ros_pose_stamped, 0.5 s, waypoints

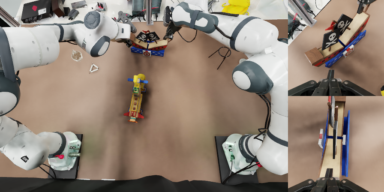R 688 -103 159, 3 41 -91, 100 -10 -1, 0. L 601 130 241, 44 -26 -86, -76 -62 -20, 0. Camera 10 0 946, 31 4 -95, 1 -100 -4
right_pose: {position: {x: 0.6876, y: -0.1031, z: 0.1591}, orientation: {x: -0.725, y: -0.656, z: -0.154, w: 0.145}}
right_gripper: {position: 0.0000}
left_pose: {position: {x: 0.6013, y: 0.1301, z: 0.2412}, orientation: {x: 0.861, y: -0.435, z: 0.264, w: 0.017}}
left_gripper: {position: 0.0000}

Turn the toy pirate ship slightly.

right_pose: {position: {x: 0.6876, y: -0.1023, z: 0.1597}, orientation: {x: -0.725, y: -0.655, z: -0.157, w: 0.146}}
right_gripper: {position: 0.0002}
left_pose: {position: {x: 0.7174, y: 0.1287, z: 0.1945}, orientation: {x: 0.800, y: -0.515, z: 0.309, w: 0.013}}
